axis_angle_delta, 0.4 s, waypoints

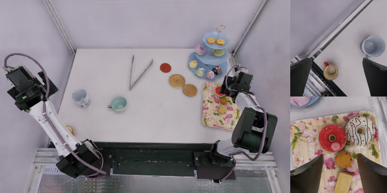R 361 -422 93, 71 -20 -67, -27 -96 -1, 55. L 198 497 302, 53 57 -63, 73 -69 -1, 86. Camera -178 14 941, 50 3 -86, 3 -100 -2

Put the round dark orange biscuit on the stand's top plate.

right position: -1.6 -0.2 -1.6; rotation: 0.29 0.86 -0.42 4.4; gripper: 5.5
left position: 0.0 0.0 0.0; rotation: 0.56 -0.68 -0.48 0.2; gripper: 8.6
